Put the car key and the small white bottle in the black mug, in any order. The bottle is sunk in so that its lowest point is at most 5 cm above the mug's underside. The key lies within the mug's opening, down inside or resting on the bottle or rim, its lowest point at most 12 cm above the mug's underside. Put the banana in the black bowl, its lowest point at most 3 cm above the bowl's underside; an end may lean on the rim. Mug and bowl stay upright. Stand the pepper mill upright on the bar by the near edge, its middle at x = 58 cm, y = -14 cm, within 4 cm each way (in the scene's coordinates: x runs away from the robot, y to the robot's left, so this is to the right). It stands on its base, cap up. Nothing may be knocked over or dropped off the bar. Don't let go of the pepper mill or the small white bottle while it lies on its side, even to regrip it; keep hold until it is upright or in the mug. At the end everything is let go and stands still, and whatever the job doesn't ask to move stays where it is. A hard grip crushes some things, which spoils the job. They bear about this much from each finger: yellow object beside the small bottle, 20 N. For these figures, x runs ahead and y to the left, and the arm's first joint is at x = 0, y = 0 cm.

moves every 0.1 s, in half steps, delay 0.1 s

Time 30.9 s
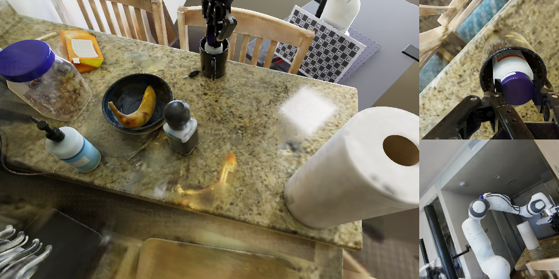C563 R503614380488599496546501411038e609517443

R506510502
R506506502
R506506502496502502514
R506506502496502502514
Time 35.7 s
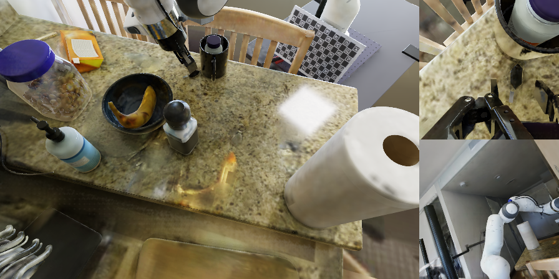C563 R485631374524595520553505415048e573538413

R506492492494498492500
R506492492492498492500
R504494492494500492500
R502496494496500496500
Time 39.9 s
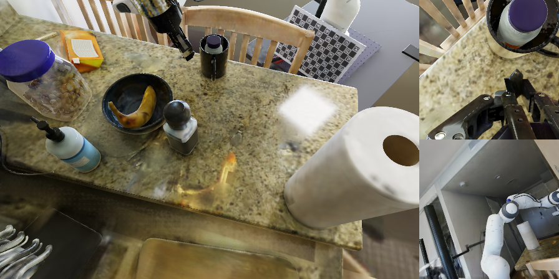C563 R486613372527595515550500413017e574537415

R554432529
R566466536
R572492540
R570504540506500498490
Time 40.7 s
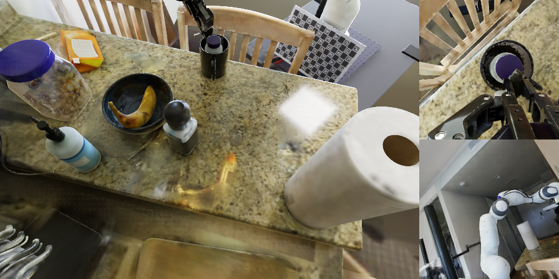C563 R500604378529594515550498413017e584528422

R525506519
R523504519
R519504517
R519504517
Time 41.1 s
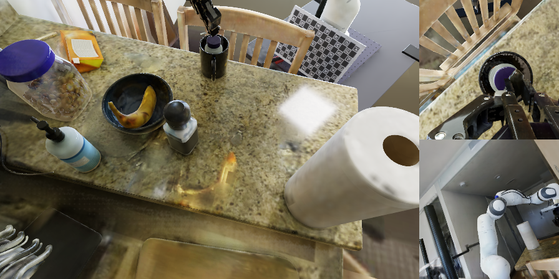C563 R503604379530594515550498413017e587525425

R517504515
R511502513
R505502510
R500500508
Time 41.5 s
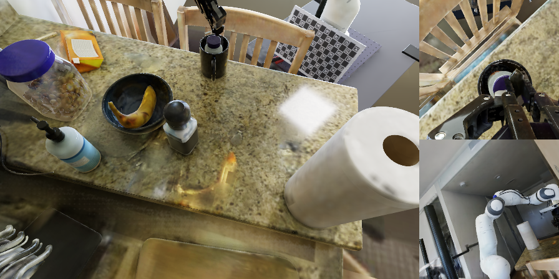C563 R506605380530594515550498413017e589524426

R498502508
R496502508
R496502508
R498500504
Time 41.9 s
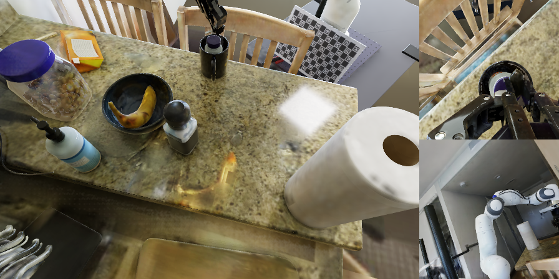C563 R505605381529594516550499413017e590524426

hold
hold
hold
hold
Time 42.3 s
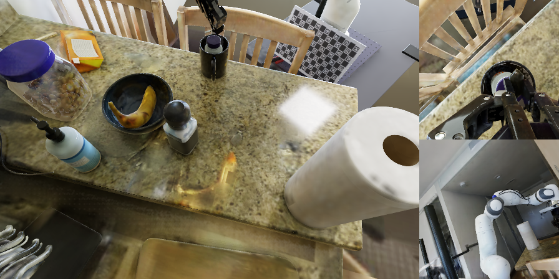C563 R505605381528595517550500413017e590524426

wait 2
R496508498
R494514498
R492520498
R492522496
R492518496
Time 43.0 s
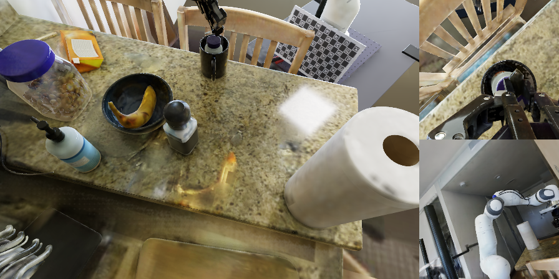C563 R505606381527595516550501413017e590524427

R492520496
R492522496
R492520496
R492516496
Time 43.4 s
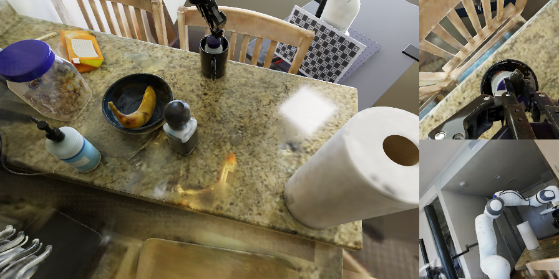C563 R505608381527595516550501413017e590524426

R492512496
R492508496
R492506496
R492504496
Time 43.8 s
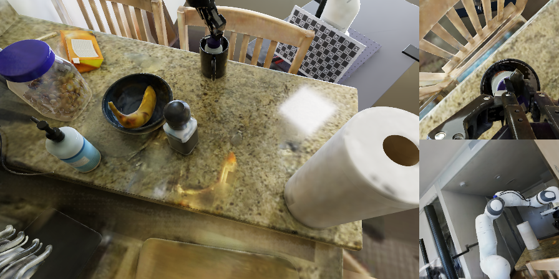C563 R505610381528595517550501413017e589524426

R494500496
R494496498498500500519
R496496498498500500519
R498496498498500498519
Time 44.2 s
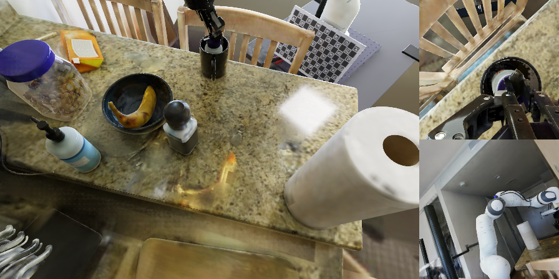C563 R504610381527595517550501413024e589525425

R500498498500500498512
hold
hold
R504500500
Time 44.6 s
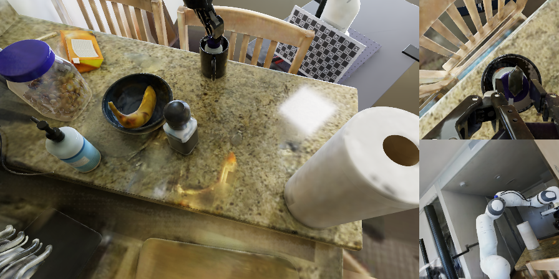C563 R503610380527595517550501413036e588525425

R506498502
R504498502
hold
hold
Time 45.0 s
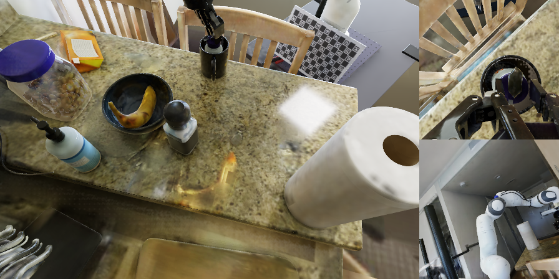C563 R504610381528594517550501413036e588525425

hold
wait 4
R498478496
R498454492
R488446463496500504500
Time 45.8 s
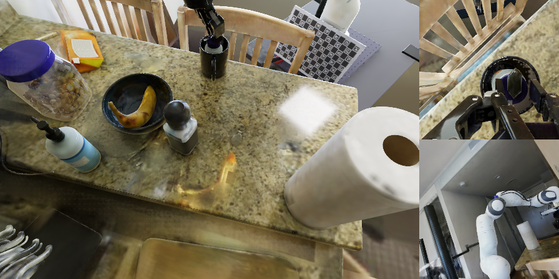C563 R504608380529594517550501413036e588525425

R479450439493500510500
R480464435495502510500
R476476425497504512500
R473484416497506514500
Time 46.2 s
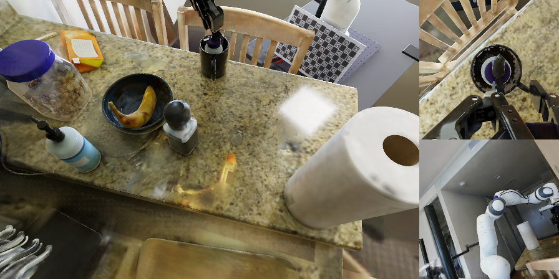C563 R502600372524596513551499414036e588526423

R471486410495506518500
R465488402493506520540
R462488400491506522540
R461488402491506522540
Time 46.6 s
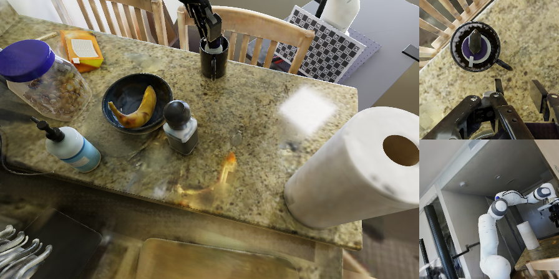C563 R499598360517598509550499414047e586528420

R462490400491508522540
R460492398491508522532
R462494398491508522523
R460496398491506522515
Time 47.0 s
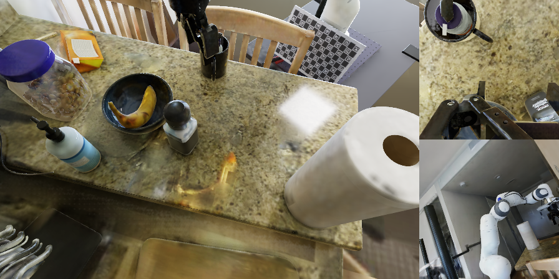C563 R494596346508600504549500413081e584530415

R460496396491506524506
R460496398491506524500
R461498402491508522500
R463498412493506522500
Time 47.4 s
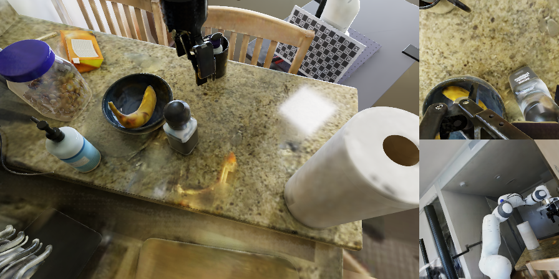C563 R490595332500600499548499412087e582534410

R464500424493506520500
R468500434495506518500
R473498452497506514500
R476500461497506512500
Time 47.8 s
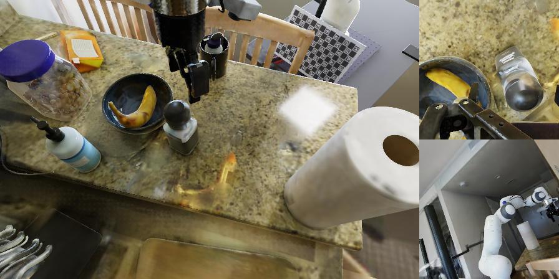C563 R488596323494600495547498412087e580537406

R478500465499504512500
R480500467499504512500
R482500467499504512500
R484502467499504510500
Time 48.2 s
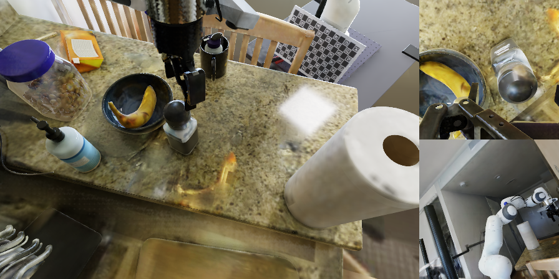C563 R486596319493600494547498412087e579539404

R484502469499504510500
R484502469499504510500
R483500475499504510500
R487500481501504510500
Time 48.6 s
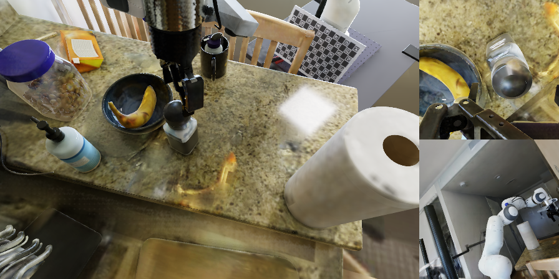C563 R485596316491599493547498412087e578541403

R489498485502504508500
R489498487502504508500
R491498489502504508500
R492498492502504508500
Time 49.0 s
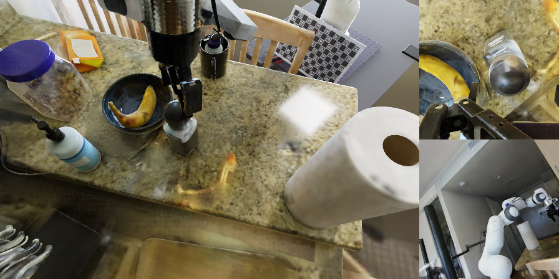C563 R485596315491599493547498412087e578542402

R492498492502502508500
R496498496
R496500498
hold
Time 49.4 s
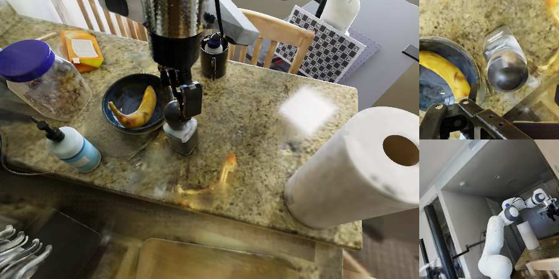C563 R484596314487599494546500411087e578542401

R498502504
R498502504
hold
hold
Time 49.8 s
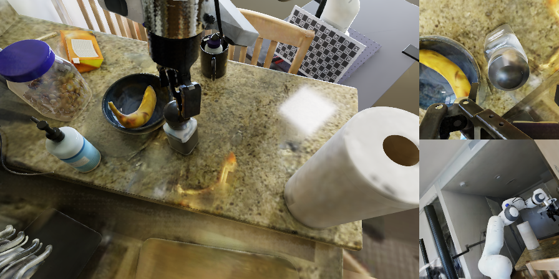C563 R483596314487599494546501411087e578542401

hold
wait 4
R500518504
R500536506
R500552506
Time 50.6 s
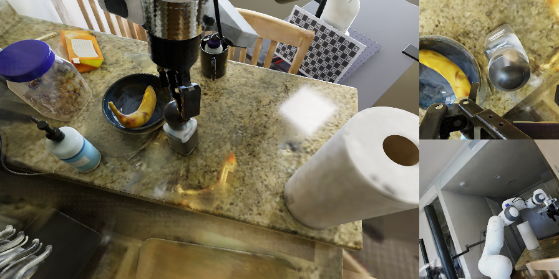C563 R483598314487599494545501411087e578542401

R502556506
R506550506
R506540506
R508526506
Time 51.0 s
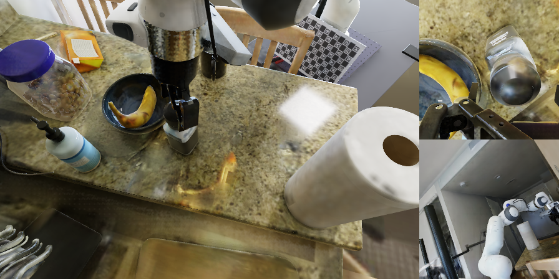C563 R482607314487599494545501411087e578542401

R508516504
R508506504
R508498504
R508494504498500498460
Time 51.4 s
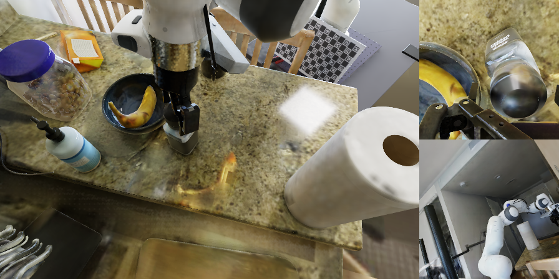C563 R482610314487599494545501411087e578542401

R506492504498500498460
R508492504498500498460
R508492504498500498460
R508494504498500498460
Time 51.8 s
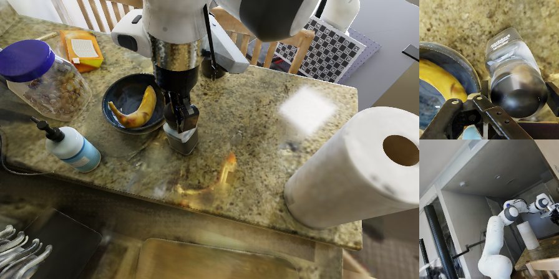C563 R482609315487599494545501411057e579542401

R506496502500500498460
R504498500500500498460
R504498498498500498460
R504498498498500498460
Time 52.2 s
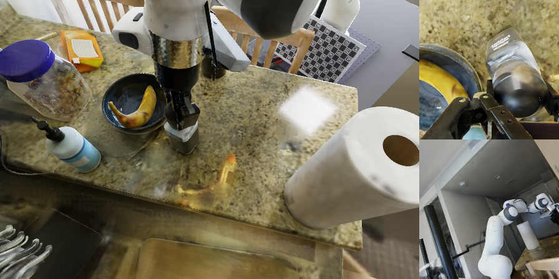C563 R483609315487599494545501411056e579541402

hold
hold
hold
hold
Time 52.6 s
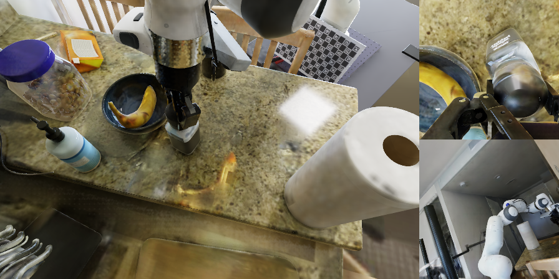C563 R483609315488599494545500411056e579541402

R498476500
R498456500
R498428500
R496408500
R494428498
R492456498
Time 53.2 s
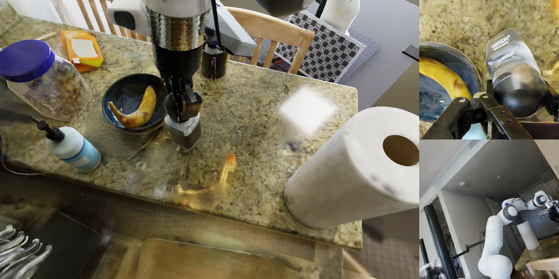C563 R484599315488599493545499411056e579540403

R490484495
R490500495
R490502495
R488502495
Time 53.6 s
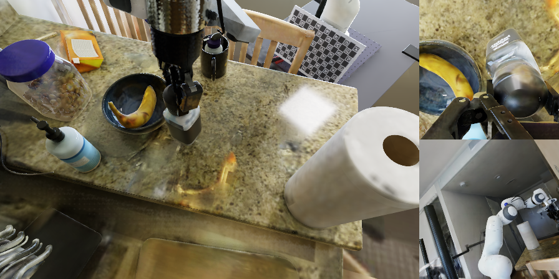C563 R485596316488599493545499411056e579540403

R488502495
R488500493
R492500494
R496500496
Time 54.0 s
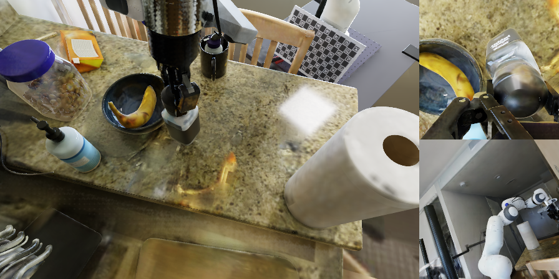C563 R483597315488599494545500411056e578541402

hold
hold
hold
hold
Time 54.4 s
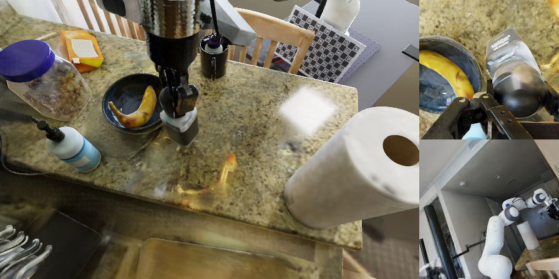C563 R483597315488599494545500411056e578542402

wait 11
R502474504
R502450508
R499420520
R494400530
R489398559
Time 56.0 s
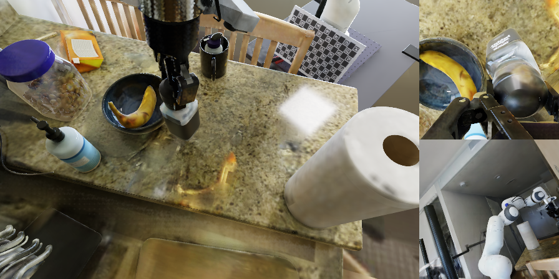C563 R484588318488599494545500411056e578541403

R483404583
R483434595
R484460599
R493484596
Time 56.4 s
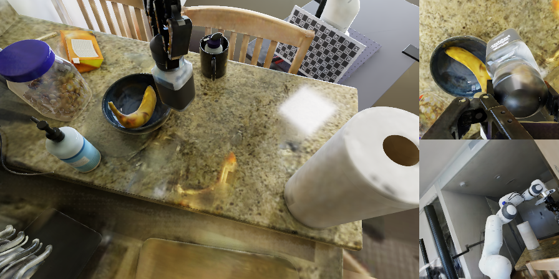C563 R480575330487599493545500411056e579536409

R497504594
R497516592
R495520590
R493530592
